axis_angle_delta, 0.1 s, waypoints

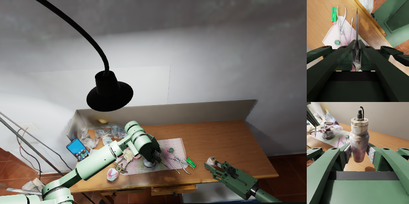R 435 -294 121, 72 48 -49, 55 -83 0, 36. L 456 -20 121, 6 -30 -95, -76 60 -24, 5. Base. Camera 111 -1 903, 71 0 -70, -1 -100 -1

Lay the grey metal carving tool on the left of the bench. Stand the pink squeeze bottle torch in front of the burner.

right position: 0.0 0.0 -0.1; rotation: -0.78 0.61 0.13 0.5; gripper: 2.9
left position: 1.4 2.8 0.4; rotation: -0.85 -0.53 -0.07 0.3; gripper: 0.0
base: 0.0 0.0 0.0
